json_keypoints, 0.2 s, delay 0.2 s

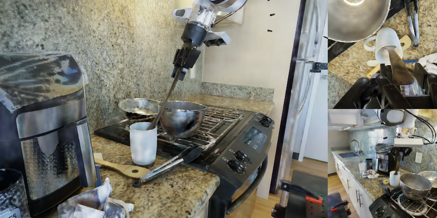R 558 -76 287, 23 30 -93, -77 63 1, 48. Camera 214 544 360, 52 -81 -25, -84 -54 1
{"arm": {"points": [530.4, -111.9, 398.0, 583.8, -97.7, 286.2, 531.5, -54.9, 287.1]}}

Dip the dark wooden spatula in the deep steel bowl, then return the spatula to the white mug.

{"arm": {"points": [528.6, -113.8, 410.5, 563.8, -84.4, 299.1, 548.1, -71.6, 299.4]}}
